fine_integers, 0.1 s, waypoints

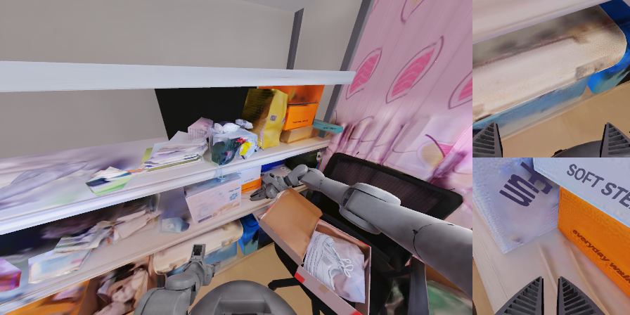R 634 -72 255, 15 72 -68, 98 -20 1, 16. L 328 169 153, 53 0 -85, -1 -100 0, 119. Base. Camera 43 26 891, 86 0 -50, 0 -100 0
63362,-7161,25534,-19258,-15798,-8577,1649,32825,16922,15257,-30188,185,-8636,11858,0,0,0

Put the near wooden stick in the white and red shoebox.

62951,-7067,25343,-19214,-15892,-8387,1734,32843,16903,15216,-30239,196,-8592,11858,-23,5,2
